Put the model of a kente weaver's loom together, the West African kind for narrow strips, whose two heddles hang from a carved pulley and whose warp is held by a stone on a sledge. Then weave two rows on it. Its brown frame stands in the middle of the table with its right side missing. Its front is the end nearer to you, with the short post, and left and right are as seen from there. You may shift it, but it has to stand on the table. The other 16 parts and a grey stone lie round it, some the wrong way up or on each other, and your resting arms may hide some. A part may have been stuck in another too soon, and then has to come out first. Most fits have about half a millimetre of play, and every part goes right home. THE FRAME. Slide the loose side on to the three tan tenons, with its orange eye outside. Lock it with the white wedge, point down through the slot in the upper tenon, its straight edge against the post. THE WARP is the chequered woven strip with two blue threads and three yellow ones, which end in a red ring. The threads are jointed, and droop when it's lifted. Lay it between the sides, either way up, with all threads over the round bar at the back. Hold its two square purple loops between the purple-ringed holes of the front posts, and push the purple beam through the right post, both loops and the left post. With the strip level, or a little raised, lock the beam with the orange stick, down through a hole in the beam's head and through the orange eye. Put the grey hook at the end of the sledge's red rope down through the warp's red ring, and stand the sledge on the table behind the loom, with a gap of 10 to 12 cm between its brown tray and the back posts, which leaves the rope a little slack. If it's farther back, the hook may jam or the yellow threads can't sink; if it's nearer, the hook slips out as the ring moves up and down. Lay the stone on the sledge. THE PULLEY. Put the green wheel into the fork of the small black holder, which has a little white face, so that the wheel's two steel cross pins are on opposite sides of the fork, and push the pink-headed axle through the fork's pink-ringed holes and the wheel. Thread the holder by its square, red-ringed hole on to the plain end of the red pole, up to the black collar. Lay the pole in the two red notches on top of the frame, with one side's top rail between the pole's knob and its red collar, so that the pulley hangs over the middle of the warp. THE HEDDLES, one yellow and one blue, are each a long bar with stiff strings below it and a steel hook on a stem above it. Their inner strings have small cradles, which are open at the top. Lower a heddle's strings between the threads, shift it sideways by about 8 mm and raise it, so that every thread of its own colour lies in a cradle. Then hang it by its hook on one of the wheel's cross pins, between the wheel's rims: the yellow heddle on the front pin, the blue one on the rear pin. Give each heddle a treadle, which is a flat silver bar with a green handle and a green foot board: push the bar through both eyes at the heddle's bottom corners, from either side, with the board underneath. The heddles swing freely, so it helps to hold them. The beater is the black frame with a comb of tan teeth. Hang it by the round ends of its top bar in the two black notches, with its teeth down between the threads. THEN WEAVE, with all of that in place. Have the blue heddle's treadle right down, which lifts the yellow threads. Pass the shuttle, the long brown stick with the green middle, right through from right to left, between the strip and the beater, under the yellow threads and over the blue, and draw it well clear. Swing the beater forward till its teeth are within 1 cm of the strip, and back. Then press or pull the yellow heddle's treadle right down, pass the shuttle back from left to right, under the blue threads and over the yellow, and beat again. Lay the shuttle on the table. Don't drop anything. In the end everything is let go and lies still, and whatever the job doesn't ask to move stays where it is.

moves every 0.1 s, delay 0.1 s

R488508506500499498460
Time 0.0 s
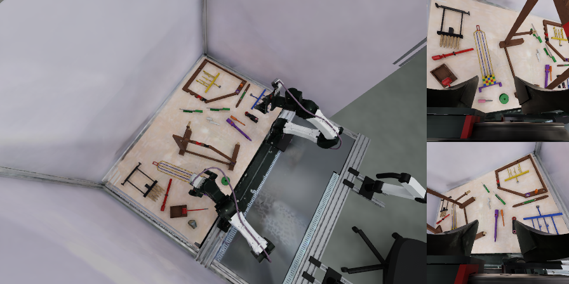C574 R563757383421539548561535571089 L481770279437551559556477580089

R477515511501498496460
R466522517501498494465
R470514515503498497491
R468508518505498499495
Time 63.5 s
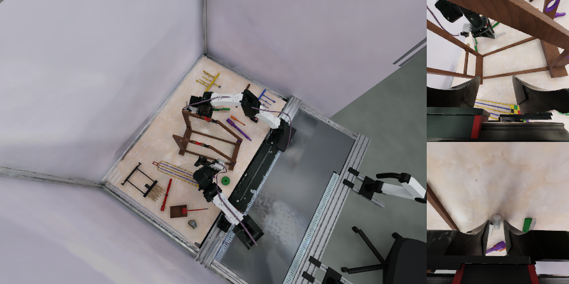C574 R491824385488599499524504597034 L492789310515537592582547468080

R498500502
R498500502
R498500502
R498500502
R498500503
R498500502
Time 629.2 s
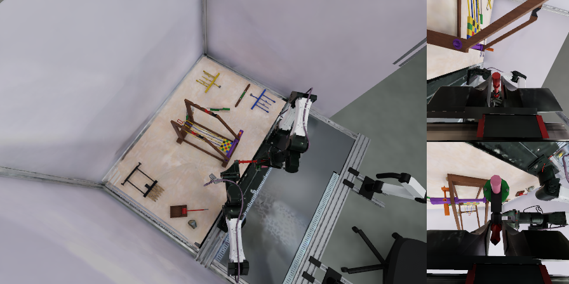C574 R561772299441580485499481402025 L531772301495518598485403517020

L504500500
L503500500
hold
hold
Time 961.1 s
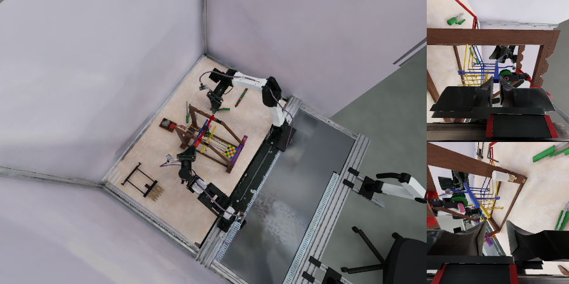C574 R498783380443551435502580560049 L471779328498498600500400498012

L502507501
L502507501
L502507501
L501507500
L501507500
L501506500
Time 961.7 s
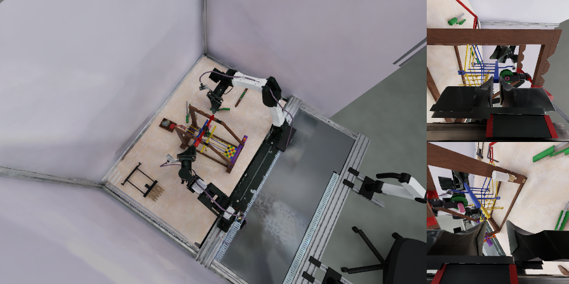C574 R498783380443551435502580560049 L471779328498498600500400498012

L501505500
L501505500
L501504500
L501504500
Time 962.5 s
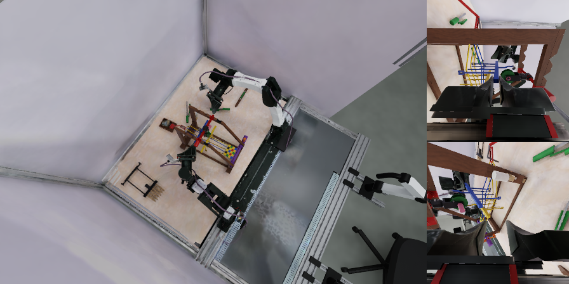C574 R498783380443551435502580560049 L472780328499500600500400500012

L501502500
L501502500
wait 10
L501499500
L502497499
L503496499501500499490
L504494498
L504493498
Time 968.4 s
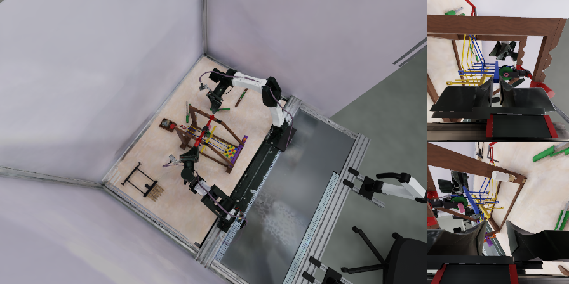C574 R498783380443551435502580560049 L475778326499499600499400499012

L499498500
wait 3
L500499499
L502499499
L503499498
L504499498
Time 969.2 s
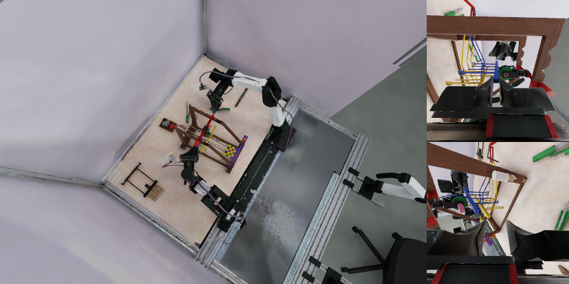C574 R498783380443551435502580560049 L475778326499499600499400499012

L505498498
L506498498
L505498498
L505499499
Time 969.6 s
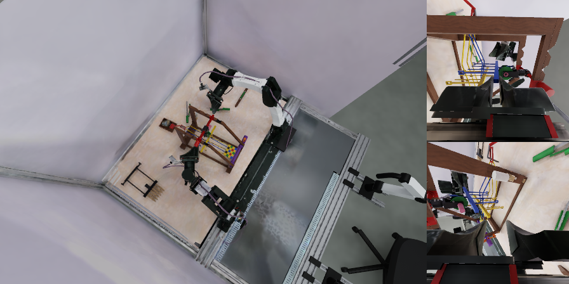C574 R498783380443551435502580560049 L476778326497499600499400499012

L504499500
L504499500
L504499500
L504499499
L504499499
L504499499
L504499500
L504499500
L503499500
L503499500
L503499500
L503499500
L503499500
L503499500
L503499500
L503499500
L503500500
L502501500
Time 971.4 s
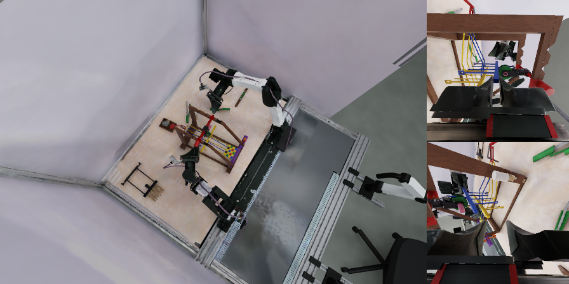C574 R498783380443551435502580560049 L476777326497499600500400499012

L502501499
L501501499
L501501499
L502502500
L501502499
L501502499
L501501499
L501502499
L502502499
L502502500
L501502500
L501501500
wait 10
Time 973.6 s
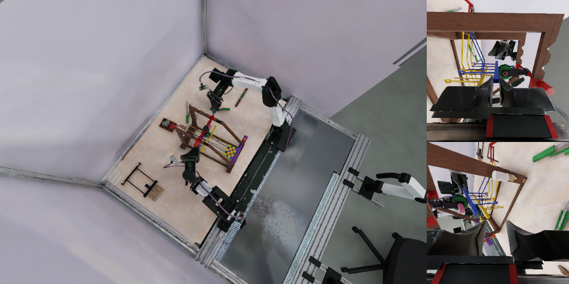C574 R498783380443551435502580560049 L477777326498499600500400499012

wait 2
L500502499
L501503499
L501503499
L501504498
L501504498
L501504498
L501503499
L501503499
L500502499
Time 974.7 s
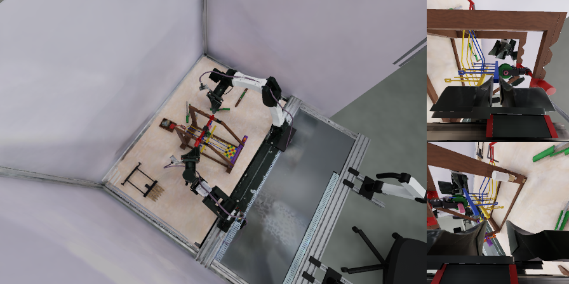C574 R498783380443551435502580560049 L477778325499499600499400499012

hold
hold
hold
hold
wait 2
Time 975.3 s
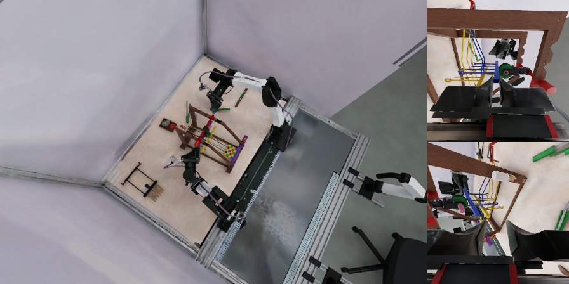C574 R498783380443551435502580560049 L478778325499499600499400499012

hold
hold
hold
hold
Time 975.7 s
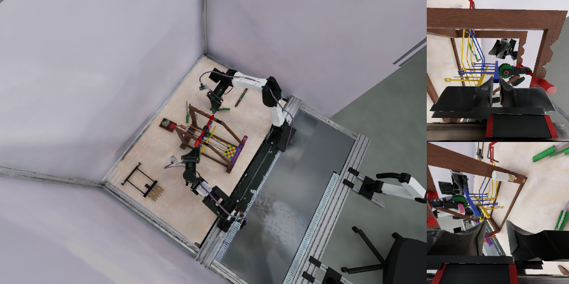C574 R498783380443551435502580560049 L478778325499499600500400499012

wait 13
L499503500
L500504500
L500506500
L500506500
L500507500
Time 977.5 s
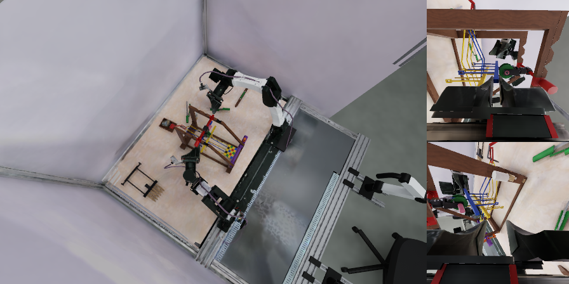C574 R498783380443551435502580560049 L477778325499498600500400498012

L501508500
L501507500
L501506500
L501505500
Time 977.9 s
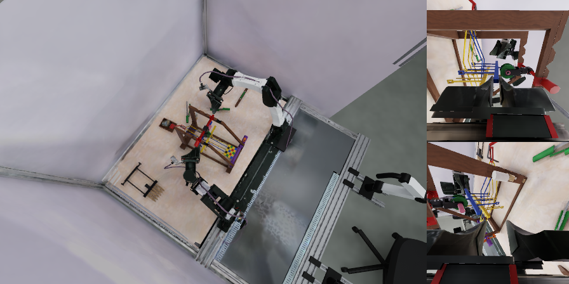C574 R498783380443551435502580560049 L477779325499498600501400498012

L501505500
L501505500
L501504500
L501504500
L501503500
L501503500
L501503500
L501503500
L501503500
L501503500
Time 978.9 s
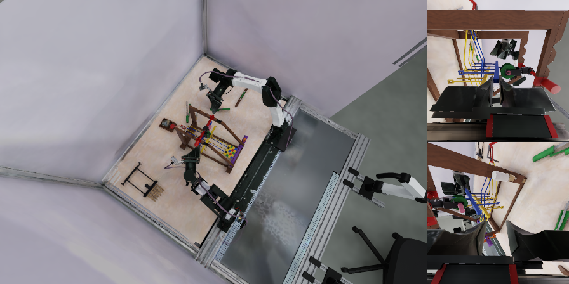C574 R498783380443551435502580560049 L477780325498498600501400498012

L501502500
L500502500
L500502500
hold
L500502500
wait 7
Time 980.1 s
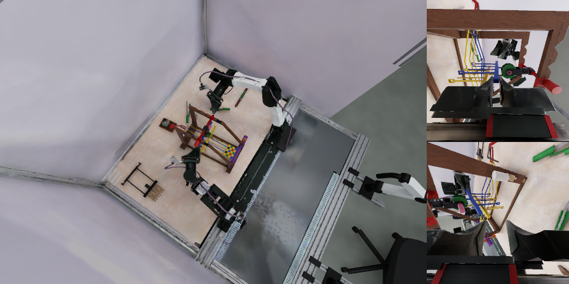C574 R498783380443551435502580560049 L477780325498499600500400499012

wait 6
L499501501
L498503501
L497504501
L496505502499500501490
L495505502
L495504502
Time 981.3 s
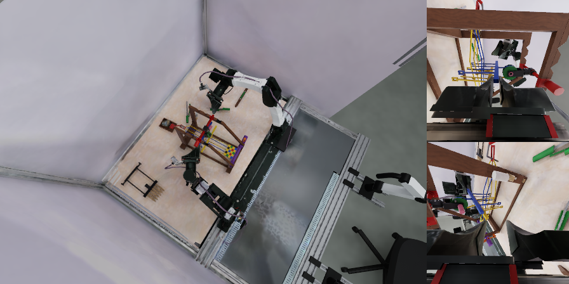C574 R498783380443551435502580560049 L477782325498499600498400499012

L495505503
L495505503
L496503503501501503490
L495501502502501504490
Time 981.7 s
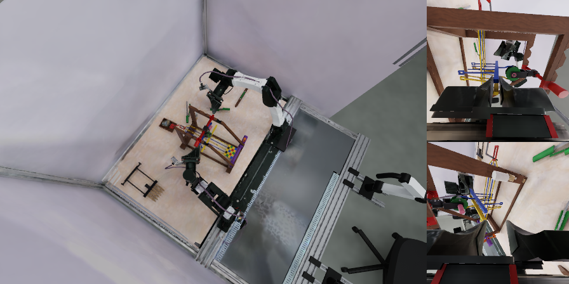C574 R498783380443551435502580560049 L477785326498502600496400502012

L496496502503501505490
L497493502503501506490
L497491502503500506490
L496491502503500506490
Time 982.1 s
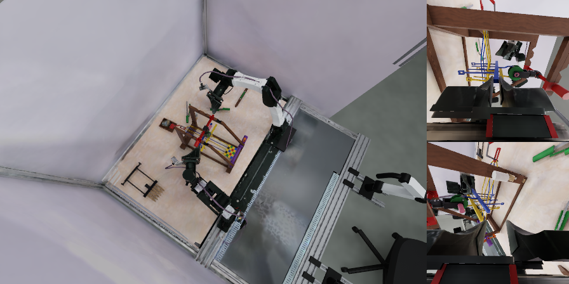C574 R498783380443551435502580560049 L477787326499503600495400503012

L497491502503500506490
L496491502503500506490
L496491502503500506490
L496491502503500506490
L497491502503500506490
L496491502503500506490
L497491502503500505490
L497492502503500505490
L496492502503500505490
L497492502503500505490
L496492502503500505490
L497492502503500505490
L496492501503500505490
L497492501503500505490
L496492502503500505490
L497492502503500505490
L497492501503500505490
L496492501503500505490
L496492501503500505490
L497492501503500505490
L497492501503500505490
L497492501503500505490
L497492501503500505490
L496492501503500505490
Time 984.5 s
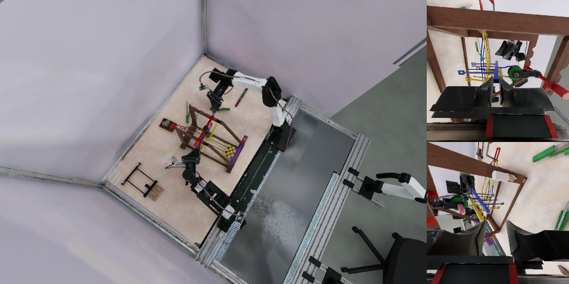C574 R498783380443551435502580560049 L477787326500502600496400502012

L496493501503500504490
L497495501502499503490
L498498501
hold
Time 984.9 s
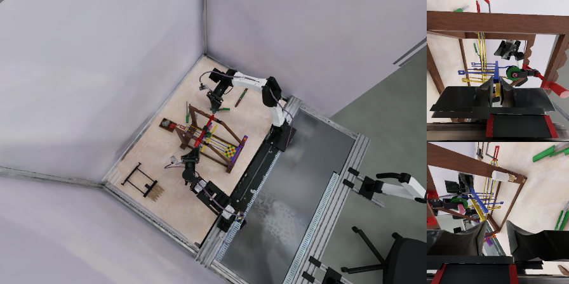C574 R498783380443551435502580560049 L476785326500500600498400500012

hold
hold
hold
hold
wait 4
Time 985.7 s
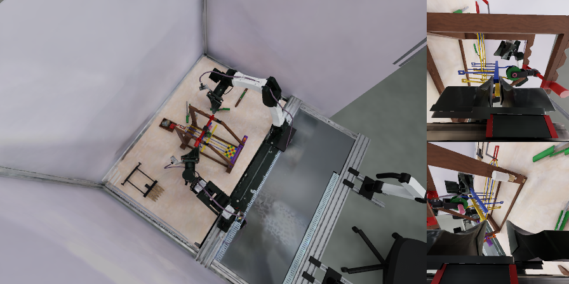C574 R498783380443551435502580560049 L476785326499500600500400500012

hold
hold
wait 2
R507507505506502504482
R514514511513505508482
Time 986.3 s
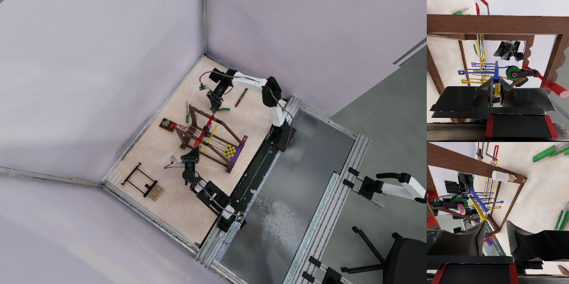C574 R498784380443551435502580560047 L476785326499499600500400499012

R520519515520507512487
R519514523526509517500
R512509529529509521500
R509511530530508521500
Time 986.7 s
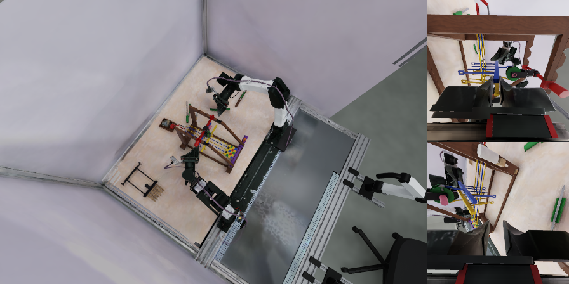C574 R507791380438555444502573569032 L476785326499499600500400499012

R507514529528508519500
R506514528527507517500
R504510527525507515500
R503506526524507515500
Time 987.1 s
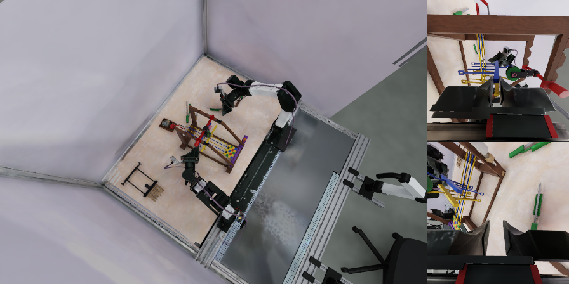C574 R513797384427556460499557582032 L476785326499499600500400499012

R502504524522506514500
R503504523520506513500
R501502522519505512500
R502502521517505511500
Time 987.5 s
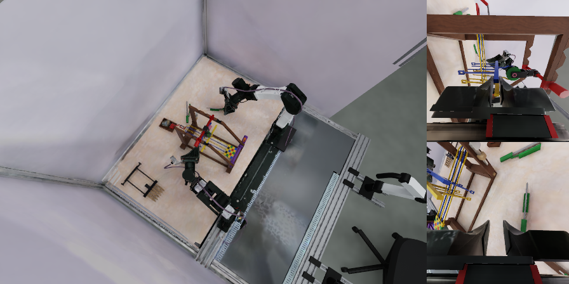C574 R516800387421554470498546589032 L476785326499499600500400499012

R502500519516505510500
R502500518516505510500
R502499518515505509500
R502499518515505509500
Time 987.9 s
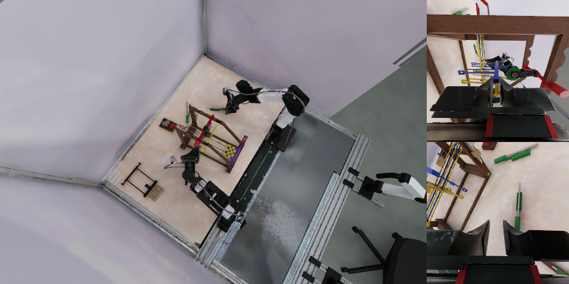C574 R519804390417551479498535594032 L476785326499499600500400499012

R502499518515505509500
R503500517515505509500
R503500517515505509500
R503499518515505509500
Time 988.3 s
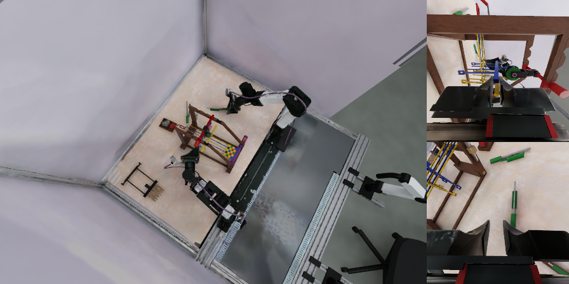C574 R521806392414549486499527596032 L476785326499499600500400499012

R503497518515505509500
R503497518515505509500
R503497517515505509500
R503497518515506509500
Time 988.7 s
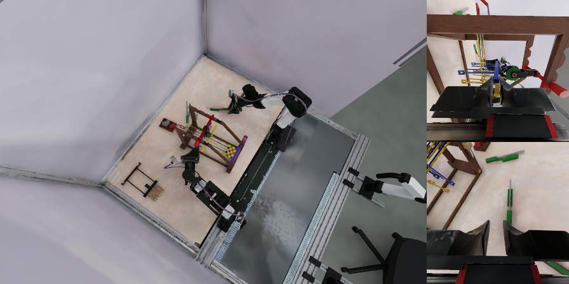C574 R523809394411545492501520598032 L476785326499499600500400499012

R503496517515505509500
R503496517514505509500
R501495516513505508500
R502496516512505507500
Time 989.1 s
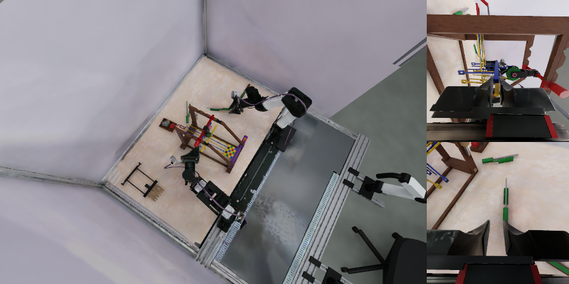C574 R525810395409542497502513599032 L476785326499499600500400499012

R502498515512505507500
R503500514511505506500
R502501512509504504500
R500498511507503503500
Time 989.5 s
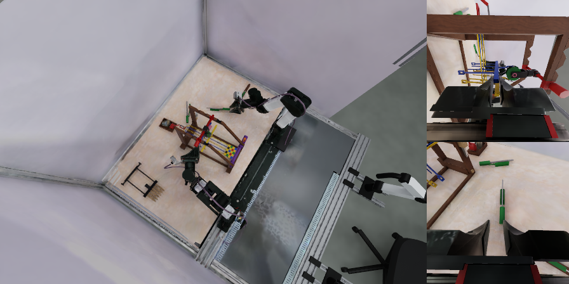C574 R527811397407537502504505600032 L476785326499500600500400500012

R499496510506503503500
R500498509504503502500
R500499508504503501500
R500500507503503501500
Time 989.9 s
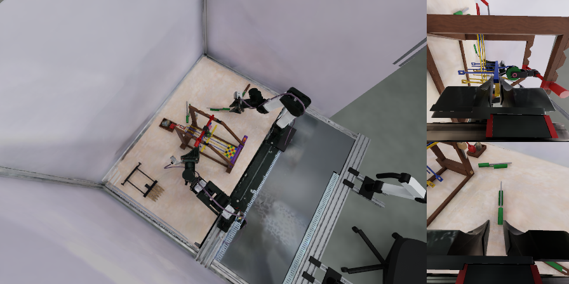C574 R527810398406535503504502600032 L476785326499500600500400500012

R500500507503503501500
R500500507503503501500
R500501507503503501500
R501501506503503501500
R501501505502503500500
R501501504
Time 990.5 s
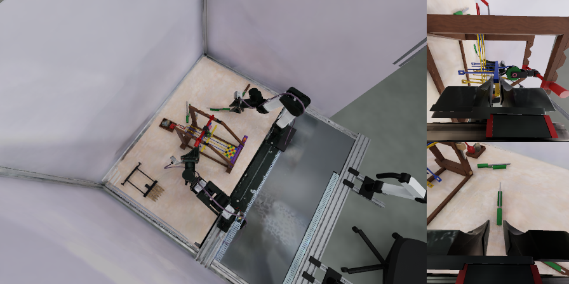C574 R526810399406534504505501600032 L476785326499500600500400500012

R501500505
R501500504
R501500504
R501500504
R501500504
R501500504
R501500504
R501500503
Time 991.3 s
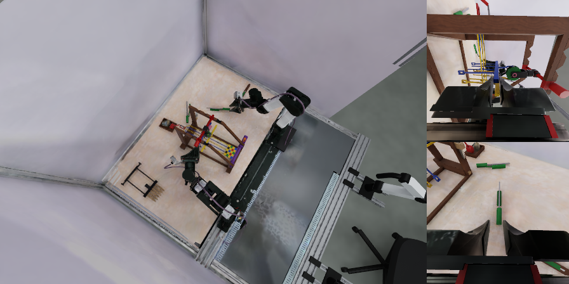C574 R526810399406534505506501600032 L476785326499500600500400500012

R500500502
hold
hold
hold
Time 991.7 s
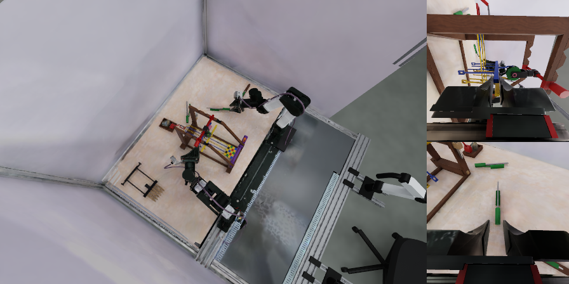C574 R527810400406534507507500600032 L476785326499500600500400500012

hold
hold
hold
hold
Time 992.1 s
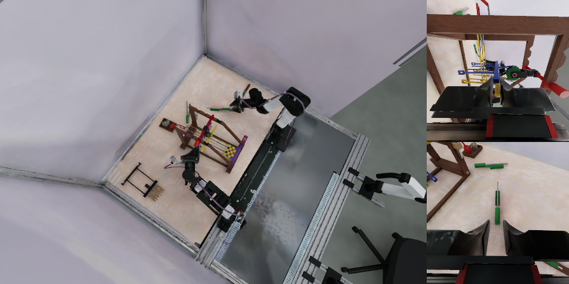C574 R527810400406534507508500600032 L476785326499500600500400500012

hold
R498506500
R495512501501499500500
R493515501
